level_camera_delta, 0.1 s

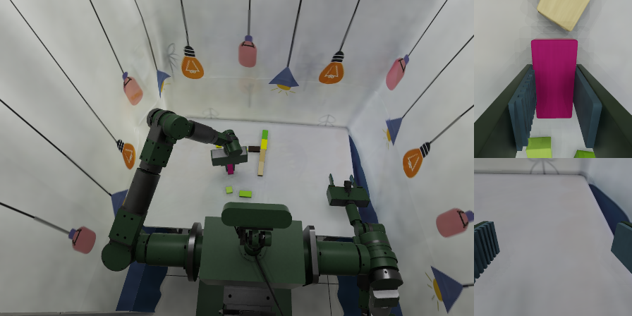R 466 1154 520, 5 37 93, 100 0 -5, 86. L -35 1177 582, 0 100 1, 99 -1 13, 26. Camera 1211, 0 88 47, 100 0 0

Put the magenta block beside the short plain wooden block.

R500500500500500500500 L500513500500500500488
